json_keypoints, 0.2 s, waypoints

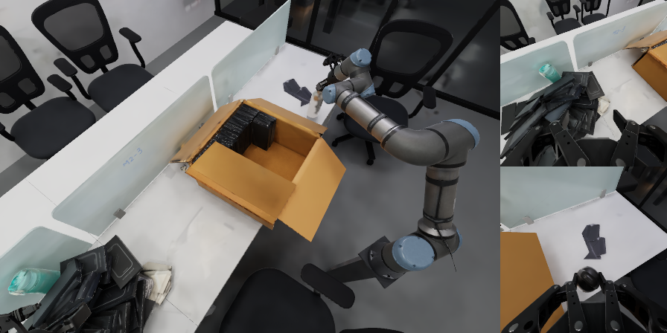R 842 -716 239, 50 0 -87, -1 -100 0, 46. L 369 531 423, 48 -1 -88, -1 -100 0, 88. Camera 172 115 1107, 43 -25 -87, -50 -87 0
{"right": {"points": [782.3, -715.6, 342.7, 842.1, -682.8, 238.6, 841.8, -749.2, 238.6]}, "left": {"points": [311.4, 532.1, 528.2, 368.7, 477.1, 423.3, 369.9, 584.7, 422.8]}}

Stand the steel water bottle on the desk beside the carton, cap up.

{"right": {"points": [782.2, -714.7, 323.8, 841.9, -701.7, 219.6, 841.7, -728.4, 219.6]}}
